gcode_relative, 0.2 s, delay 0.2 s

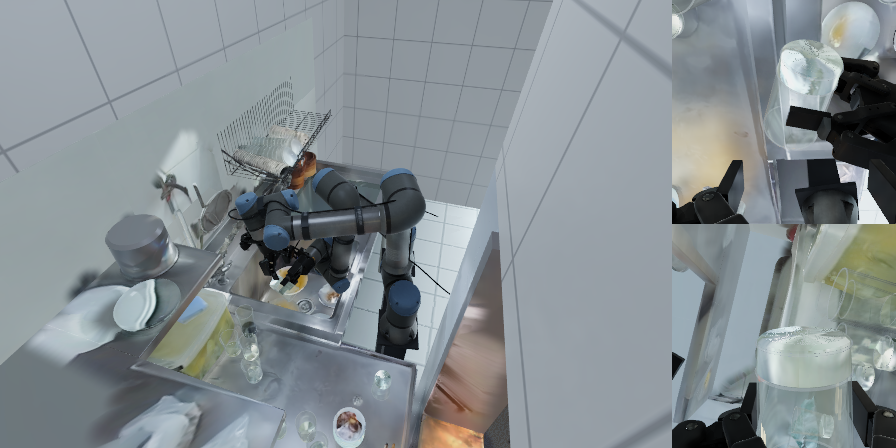R 463 185 553, 42 91 -1, 22 -11 -97, 60. L 453 183 650, -31 9 -95, -22 -97 -2, 82. Camera 145 985 1604, 10 -75 -66, -99 -13 0

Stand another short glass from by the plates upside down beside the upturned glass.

T1 G91 G1 X-0.3 Y0.0 Z-0.1 A-9.8 B-20.4 C1.9 S19.4
T2 G91 G1 X-0.5 Y0.6 Z-11.1 A0.2 B3.1 C-2.2 S81.8
